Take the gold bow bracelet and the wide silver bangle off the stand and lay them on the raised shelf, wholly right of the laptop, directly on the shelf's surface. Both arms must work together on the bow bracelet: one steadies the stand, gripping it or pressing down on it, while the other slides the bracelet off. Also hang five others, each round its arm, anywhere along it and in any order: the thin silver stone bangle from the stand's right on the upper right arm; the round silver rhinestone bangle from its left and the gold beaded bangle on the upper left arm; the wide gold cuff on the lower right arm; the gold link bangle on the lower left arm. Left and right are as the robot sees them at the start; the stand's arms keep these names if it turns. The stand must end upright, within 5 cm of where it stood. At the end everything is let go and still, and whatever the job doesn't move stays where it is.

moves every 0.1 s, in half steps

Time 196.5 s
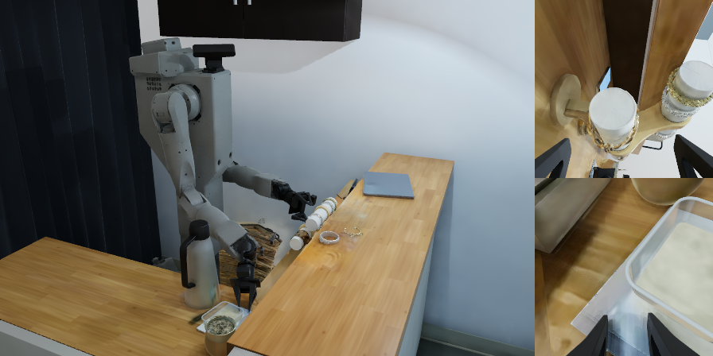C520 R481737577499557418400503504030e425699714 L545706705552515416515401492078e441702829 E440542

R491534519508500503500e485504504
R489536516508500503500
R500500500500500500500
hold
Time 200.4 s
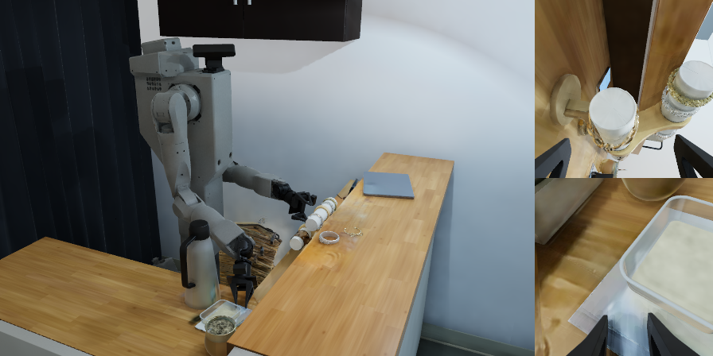C520 R478737582499554416400504504030e418701717 L545706705552515416515401492078e441702829 E440542

R494532521508498503500e485504506
R491534517508498503500
R495534517508498501500
R500500500500500500500
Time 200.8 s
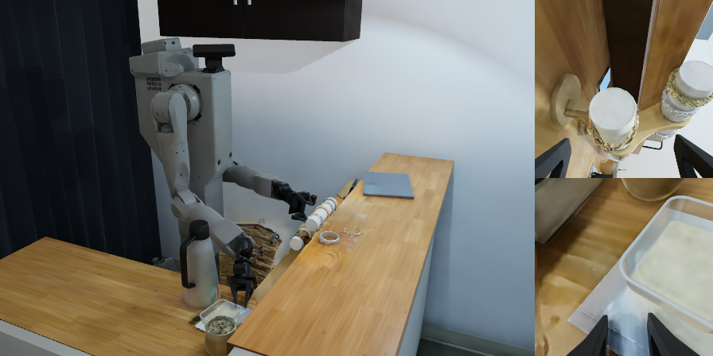C520 R478737582499554416400504504030e417701717 L545706705552515416515401492078e441702829 E440542

hold
R500506502
R500506502
R500504502
R498506502
R498506502
R500504502
R500506502
R500506502
R500504502
R500506502
R500506502
R500508502
R500510502
R500510502
R501514506
R501514508
R502516513
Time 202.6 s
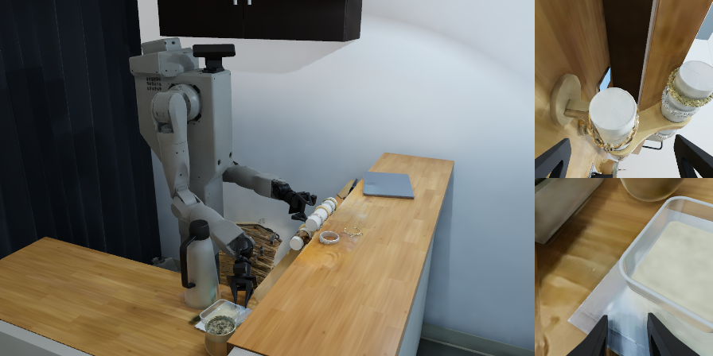C520 R478737582499553415400504504030e417701717 L545706705552515416515401492078e441702829 E440542

R504518515
R503520517
R503522519
R501520516
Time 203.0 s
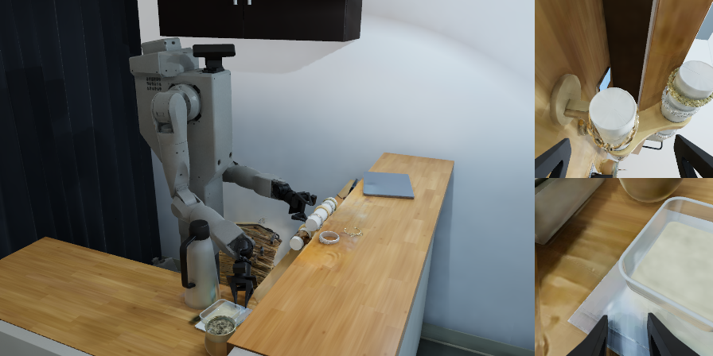C520 R478737582498552415400504505030e417701717 L545706705552515416515401492078e441702829 E440542

R501524516
R502526514
R502526514
R500500500500500500500
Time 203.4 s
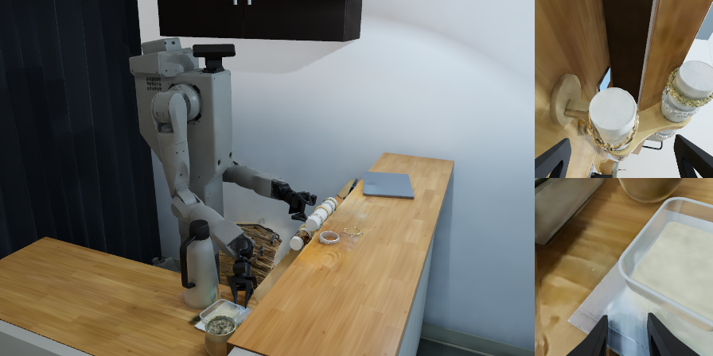C520 R478737582498552415400505505030e417701718 L545706705552515416515401492078e441702829 E440542

hold
R500504502
R500504502
R502504502
R502504502
R502504502
R500504502
R500504502
R502504502
R502504502
R500504502
R506478503500500500540
R511454504500500500540
R530432515496494497531
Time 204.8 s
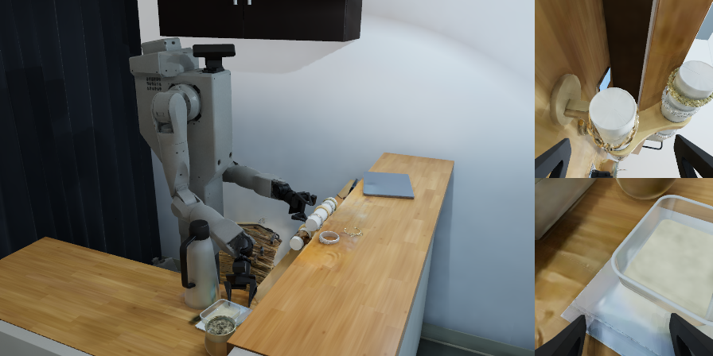C520 R478735584497554416400502505067e417701718 L545706705552515416515401492078e441702829 E440542

R545418524490492496511
R549418535489490496500
R546430540488490498500
R541436544488490500500
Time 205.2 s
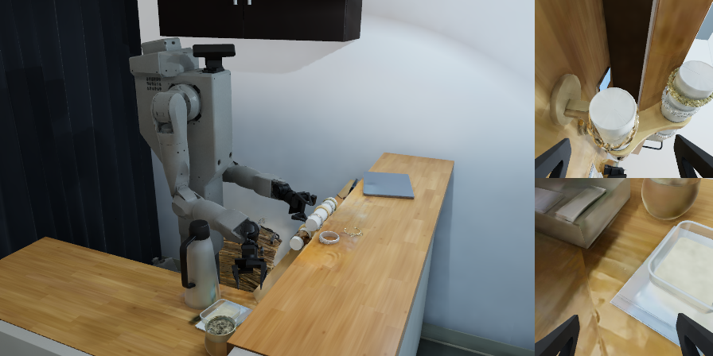C520 R486723592503550414400502498074e417701723 L545706705552515416515401492078e441702829 E440542

R540438541488490500500
R533444532490492498500
R527452521492494499500
R515466509492498497500
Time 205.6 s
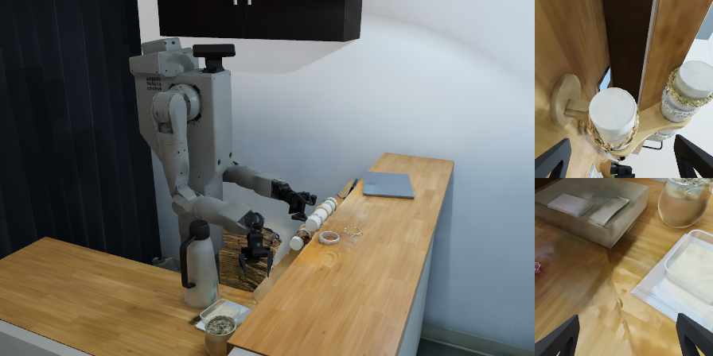C520 R492717599507548412400501492074e415701726 L545706705552515416515401492078e441702829 E440542

R508474499494500497500
R505480495
R505478495494500497500
R505476493494500497500
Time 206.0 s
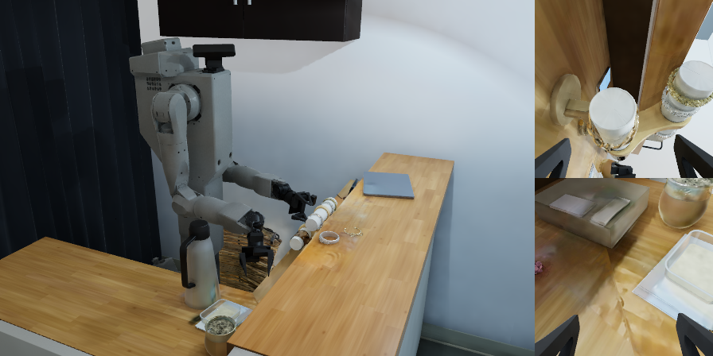C520 R492717599507547412400500493074e415701726 L545706705552515416515401492078e441702829 E440542

R505478493494500497500
R505484495
R503490496
R502492498
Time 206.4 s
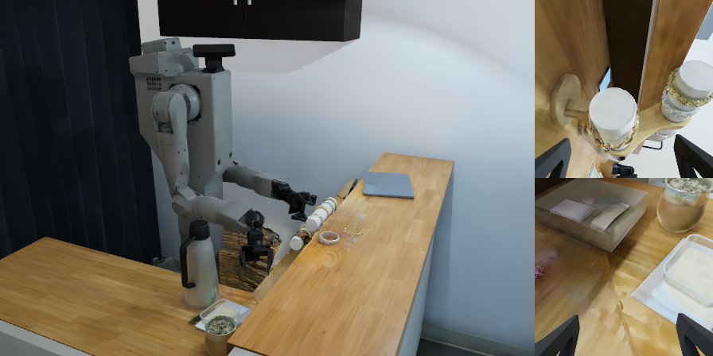C520 R492715599507546411400500493074e415701726 L545706705552515416515401492078e441702829 E440542

R502496498
hold
hold
hold
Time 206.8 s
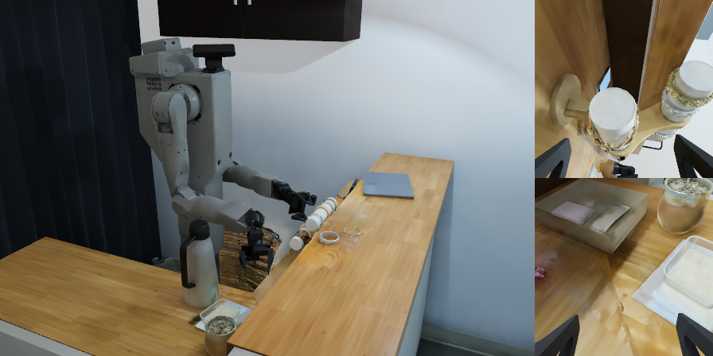C520 R492715598507546411400501493074e416701726 L545706705552515416515401492078e441702829 E440542

hold
hold
hold
hold
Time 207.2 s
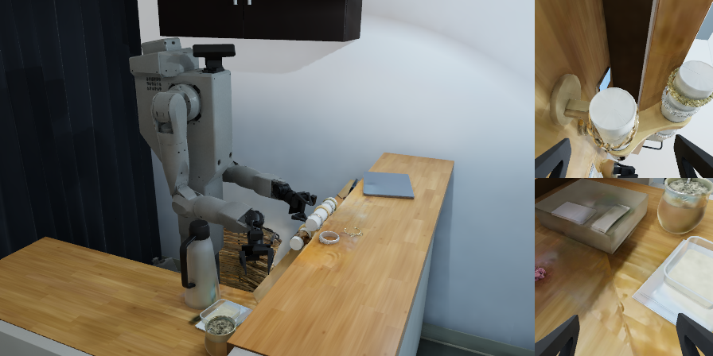C520 R492715598507546411400501493074e416701726 L545706705552515416515401492078e441702829 E440542

hold
hold
hold
hold
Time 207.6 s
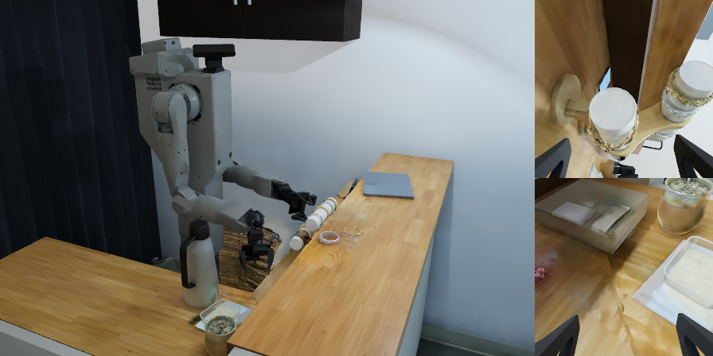C520 R492715598507546411400501493074e416701726 L545706705552515416515401492078e441702829 E440542

done
